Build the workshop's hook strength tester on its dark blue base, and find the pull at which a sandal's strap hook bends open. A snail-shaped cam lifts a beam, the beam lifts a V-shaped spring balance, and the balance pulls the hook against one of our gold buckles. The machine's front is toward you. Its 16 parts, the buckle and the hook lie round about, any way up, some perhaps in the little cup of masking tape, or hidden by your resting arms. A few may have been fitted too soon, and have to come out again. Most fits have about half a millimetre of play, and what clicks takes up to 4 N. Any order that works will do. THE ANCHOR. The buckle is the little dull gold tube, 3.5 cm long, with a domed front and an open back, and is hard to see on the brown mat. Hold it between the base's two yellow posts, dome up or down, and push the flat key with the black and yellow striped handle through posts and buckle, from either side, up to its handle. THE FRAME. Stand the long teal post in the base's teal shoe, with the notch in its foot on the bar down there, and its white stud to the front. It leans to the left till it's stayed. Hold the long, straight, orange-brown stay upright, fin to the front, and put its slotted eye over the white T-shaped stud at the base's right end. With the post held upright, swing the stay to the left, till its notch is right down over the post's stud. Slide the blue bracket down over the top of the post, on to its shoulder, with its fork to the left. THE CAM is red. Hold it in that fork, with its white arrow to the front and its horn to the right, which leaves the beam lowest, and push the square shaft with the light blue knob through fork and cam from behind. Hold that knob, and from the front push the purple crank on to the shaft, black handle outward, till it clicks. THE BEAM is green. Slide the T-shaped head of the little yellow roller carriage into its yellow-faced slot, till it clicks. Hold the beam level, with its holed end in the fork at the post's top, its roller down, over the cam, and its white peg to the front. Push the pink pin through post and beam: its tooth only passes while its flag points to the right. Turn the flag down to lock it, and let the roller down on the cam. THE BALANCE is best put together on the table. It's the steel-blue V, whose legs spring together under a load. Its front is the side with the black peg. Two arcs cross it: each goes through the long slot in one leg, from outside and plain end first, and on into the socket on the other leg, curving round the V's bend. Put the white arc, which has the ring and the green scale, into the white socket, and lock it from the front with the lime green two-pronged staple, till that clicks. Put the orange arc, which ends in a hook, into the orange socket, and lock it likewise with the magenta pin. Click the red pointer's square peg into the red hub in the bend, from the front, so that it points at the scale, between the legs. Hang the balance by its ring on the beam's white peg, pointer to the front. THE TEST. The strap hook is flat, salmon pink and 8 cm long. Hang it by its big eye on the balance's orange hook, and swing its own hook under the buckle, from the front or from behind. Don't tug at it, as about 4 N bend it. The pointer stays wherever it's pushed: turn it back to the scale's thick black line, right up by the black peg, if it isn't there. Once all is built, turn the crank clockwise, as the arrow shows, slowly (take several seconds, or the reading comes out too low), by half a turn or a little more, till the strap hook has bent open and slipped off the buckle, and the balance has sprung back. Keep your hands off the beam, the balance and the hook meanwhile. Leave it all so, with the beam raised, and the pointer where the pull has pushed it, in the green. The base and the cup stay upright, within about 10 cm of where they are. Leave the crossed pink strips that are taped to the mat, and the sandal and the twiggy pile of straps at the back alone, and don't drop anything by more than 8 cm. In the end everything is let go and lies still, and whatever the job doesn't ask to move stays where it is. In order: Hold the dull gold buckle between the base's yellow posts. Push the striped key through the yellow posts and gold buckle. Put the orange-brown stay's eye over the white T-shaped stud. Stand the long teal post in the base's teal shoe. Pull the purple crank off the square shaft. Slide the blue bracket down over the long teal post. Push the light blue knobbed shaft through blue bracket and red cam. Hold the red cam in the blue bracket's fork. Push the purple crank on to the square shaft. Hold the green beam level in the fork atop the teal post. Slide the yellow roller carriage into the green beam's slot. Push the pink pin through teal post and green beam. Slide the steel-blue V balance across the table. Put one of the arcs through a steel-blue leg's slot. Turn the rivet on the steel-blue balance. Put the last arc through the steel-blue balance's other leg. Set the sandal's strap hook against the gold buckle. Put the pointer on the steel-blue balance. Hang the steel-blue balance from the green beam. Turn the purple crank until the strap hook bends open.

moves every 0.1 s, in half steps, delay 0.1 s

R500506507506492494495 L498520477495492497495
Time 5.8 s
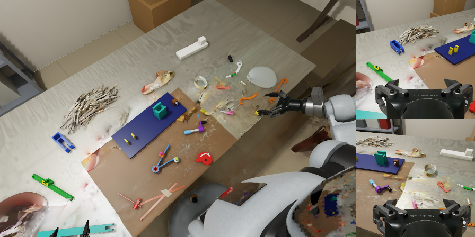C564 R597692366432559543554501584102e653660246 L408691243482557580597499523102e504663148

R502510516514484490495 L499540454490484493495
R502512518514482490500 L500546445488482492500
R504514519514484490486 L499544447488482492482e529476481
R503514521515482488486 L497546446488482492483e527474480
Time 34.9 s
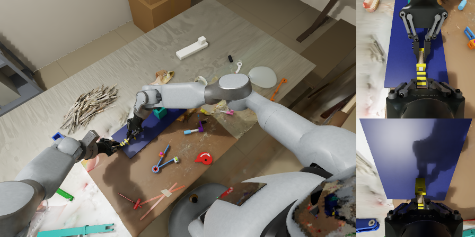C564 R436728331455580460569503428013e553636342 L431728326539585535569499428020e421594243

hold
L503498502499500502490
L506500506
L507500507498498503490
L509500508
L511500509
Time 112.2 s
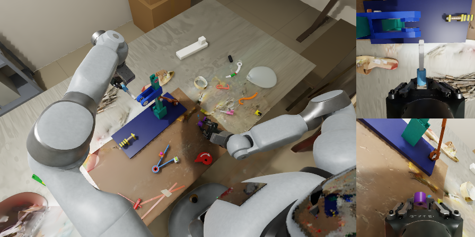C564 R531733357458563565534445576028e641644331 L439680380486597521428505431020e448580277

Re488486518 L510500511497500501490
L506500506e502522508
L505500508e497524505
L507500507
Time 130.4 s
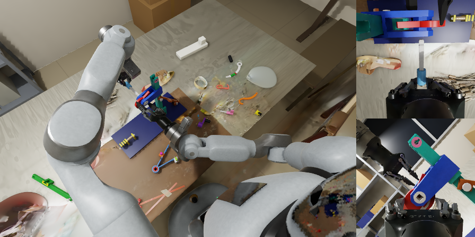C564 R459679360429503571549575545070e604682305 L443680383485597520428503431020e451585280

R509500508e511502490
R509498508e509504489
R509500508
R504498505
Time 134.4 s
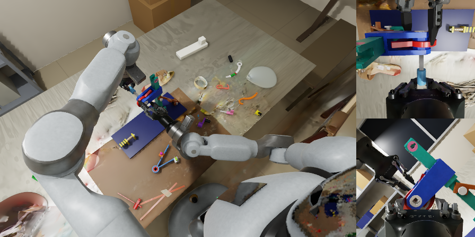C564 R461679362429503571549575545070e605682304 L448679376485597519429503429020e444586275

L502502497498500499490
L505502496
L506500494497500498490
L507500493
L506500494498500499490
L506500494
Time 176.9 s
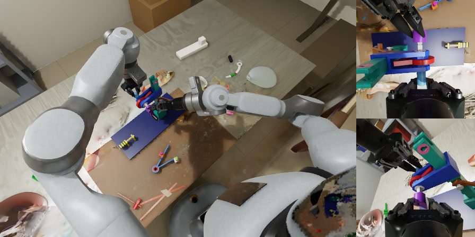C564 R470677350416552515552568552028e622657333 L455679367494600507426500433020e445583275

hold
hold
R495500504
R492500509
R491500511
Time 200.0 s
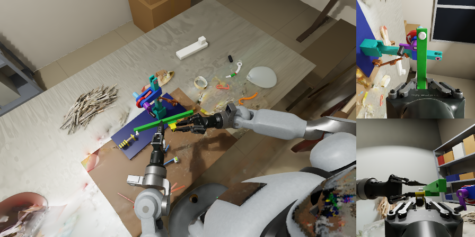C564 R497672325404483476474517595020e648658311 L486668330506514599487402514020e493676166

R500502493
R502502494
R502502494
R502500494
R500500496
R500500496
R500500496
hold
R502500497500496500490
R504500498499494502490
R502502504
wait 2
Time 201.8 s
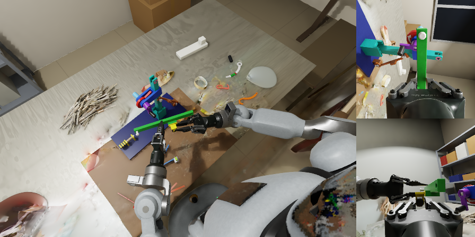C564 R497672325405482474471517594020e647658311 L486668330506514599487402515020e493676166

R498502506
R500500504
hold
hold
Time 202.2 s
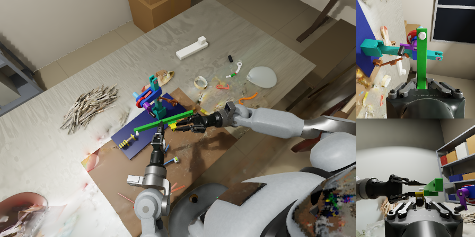C564 R497672325405482474471517594020e646659312 L486668330506514599487402515020e493676166

hold
R497502508
R496502514
R495502518
R495504518
R495502511
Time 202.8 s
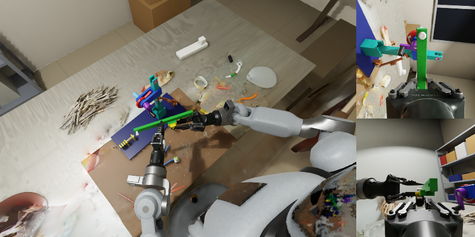C564 R496673328405482474471518594020e645659312 L486668330506514599487402515020e493676166

R496502509
R496502509
R496502509
R497502508
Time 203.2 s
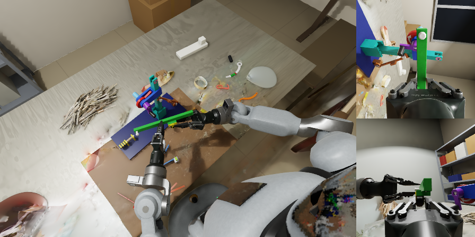C564 R496673330405482474471517594020e644660313 L486668330506514599487402515020e493676166

R497502508
R498502511
R498502511
R500500504
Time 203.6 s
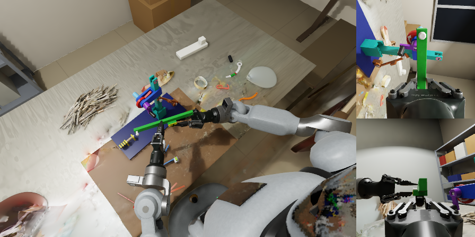C564 R495673331405482474471517594020e643661313 L486668330506514599487402515020e493676166

hold
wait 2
R499500502498500499514
R499500502498500499508
R500500500500500500506
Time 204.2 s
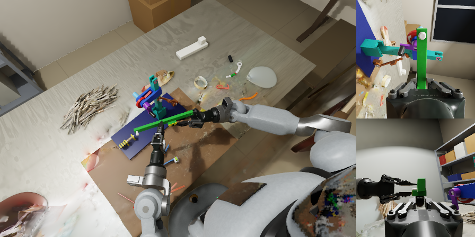C564 R495673332405482474471518594024e643661314 L486668330506514599487402515020e493676166

hold
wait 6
R526506507
R554510516
R555516526513504494500
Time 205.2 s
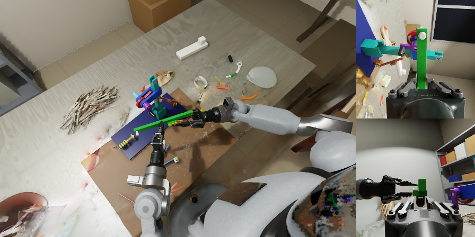C564 R498673332405481473470518594027e644659314 L486668330506514599487402515020e493676166

R542516527523506491500
R532506528530506491500
R528504527535508489500
R525502528537508491500
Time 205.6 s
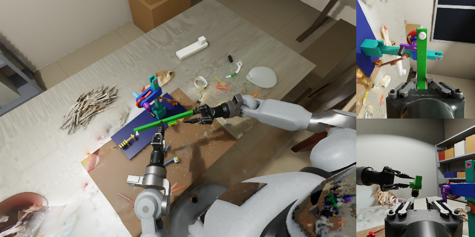C564 R506677338403492475475503597027e651652314 L486668330506514599487402515020e493676166

R525502523535506489500e525468497
R524504525535504489506e524470496
R526502526535504489506
R526504526535504489506 L486482507502494501490
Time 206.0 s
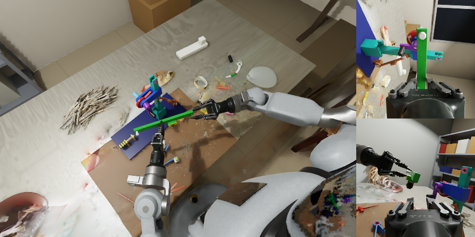C564 R511678343402506479478479595030e656645315 L486668330506514599487402515020e493676167

R525504523535502489500 L473464516502488504490
R525506523536500488500 L467448522506486506490
R524504525538500489500 L470448521507486504490
R524504525537500491505e518472495 L467452522507484504490
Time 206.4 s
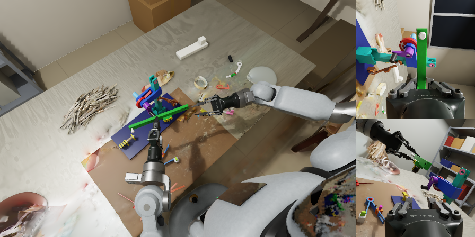C564 R517680349403519484477456587034e661637315 L481662333498513599489401512020e493679171

R524506522535500489505e516474494 L468454524507484504490e484516535
R525506523535498489500 L464458527507484504490e475514539
R526506522535496489500 L464462527506484506490
R525508523535496487500 L462470530504484505490
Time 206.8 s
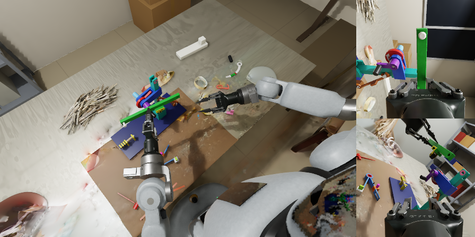C564 R522682354405531490472437572038e664630315 L473654338486508599491401507020e492682178

R525508521535496487500 L461474532504484505490
R526506522535494489500 L457480534506482506490e470510547
R527510520534494488500 L458486535504482505490e461508546
R526512522535494487500 L459490538503484507490
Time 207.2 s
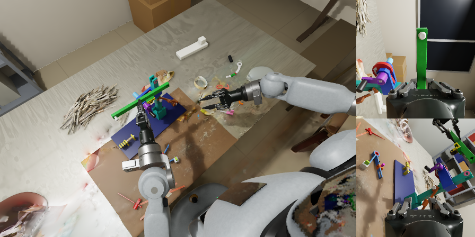C564 R527684359409541496463423552038e666623316 L465649344473504596494400503020e490685188

R526512519535492487500e508472498 L459492538504484505490
R527512520534490488500e507472497 L458496535504484505490
R527514520534490488500 L461498534502486504490e466500542
R529516518535490487500 L476504523502492501490e454494523
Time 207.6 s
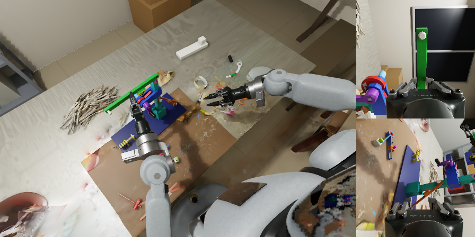C564 R533687364413549502453417529038e667616316 L457647351463501593497400500020e487687197

R530516517535490487500 L489510510
R530518517532488487500 L498514503
R531520515532488487500 L497512501
R530520517532488487500 L498510499e474492495
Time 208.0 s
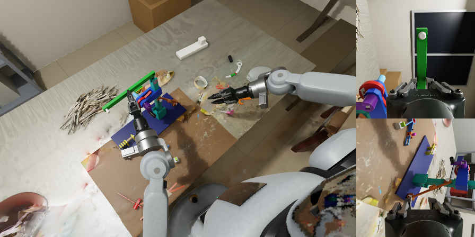C564 R539690368418556509444417503038e668607317 L454648353461500592498400499020e482686199

R533524512530486486500 L500506500e469492497
R533526512532484487500
R535528513532484487500
R536530511529484488500 L497498501
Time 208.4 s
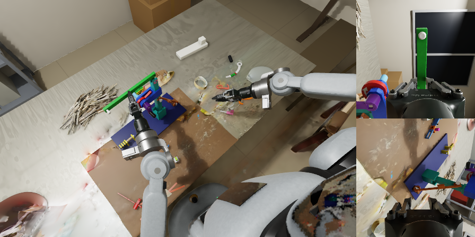C564 R545695372422560514438425477038e667599319 L455649353461500592498400500020e479685199

R537532512530484486500 L497498501
R540534512532484487500
R540536509531482489500
R542542508528482490500
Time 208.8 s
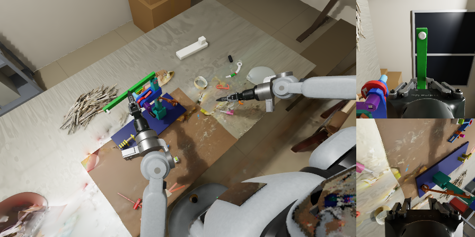C564 R552701374425563519437439453038e666595320 L455649353461500592498400499020e479685199

R542542508528482490500 Le488496500
R546544506528482490500 Le488496500
R546546503530480491500
R548552503529480492500
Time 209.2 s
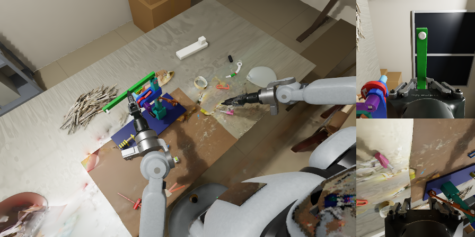C564 R560708376426564522442456432038e666595320 L454649353461500592498400499020e477685199

R548554500529480492500
R550558499527480491500
R550558496528478494500
R549556498525480495500
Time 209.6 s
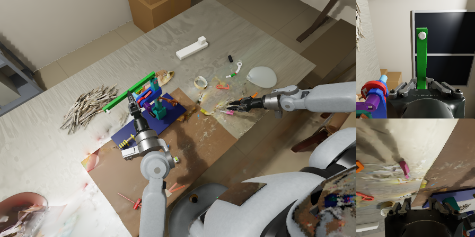C564 R569718375426562524453476415038e667600319 L454649353461500592498400499020e477685199

R544550498521484497500
R536540499517488499500
R523524498508494498500
R517520499507494497500
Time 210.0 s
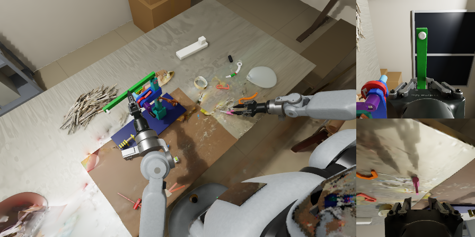C564 R576727375424561524462489408038e668608316 L454649353461500592498400499020e477685199

R516518501508492498500
R518520502507494500500
R513516501507496500500
R512512500507496500500
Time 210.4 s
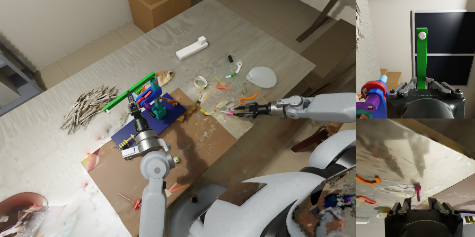C564 R579731374424560523467495406038e669611314 L454649353461500592498400499020e477685199

R509510501506498499500
R509510501503498499500
R507508500504496500500e504516486
R509508501e504518486
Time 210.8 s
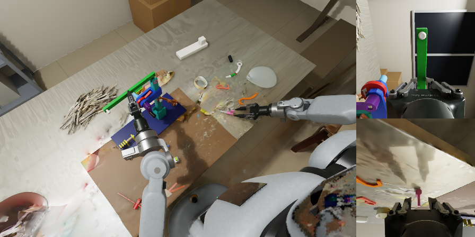C564 R581733374423560523470498405038e669614313 L454649353461500592498400499020e477685199

R509508501504498500500
R504504500
hold
hold
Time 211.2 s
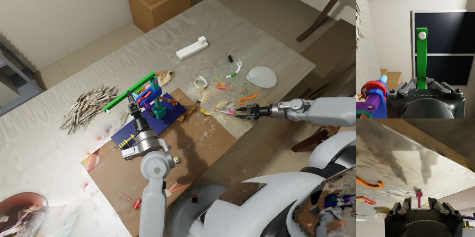C564 R582734374423559523471500404038e670616311 L454649353461500592498400499020e477685199

hold
R487510506
R473522509501498503500
R469520511
R478516512
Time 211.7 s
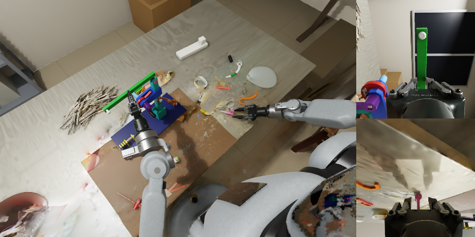C564 R579737374422559522473500404038e670622309 L454649353461500592498400499020e477685199

R487508509
R493504503
R499502502500500500462
R500502500498500499462
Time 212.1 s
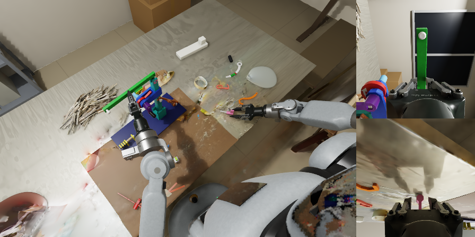C564 R576738376422558523472500404033e669626308 L454649353461500592498400499020e477685199

R500502500498500499473
R498500499500500500485
R498500499500500500486
R500500500500500500485
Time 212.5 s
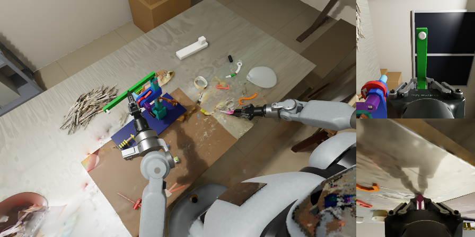C564 R576738376422558523472500404016e669625309 L454649353461500592498400499020e477685199

R500480500
R500460500
R497448501
R497448498
R496470495
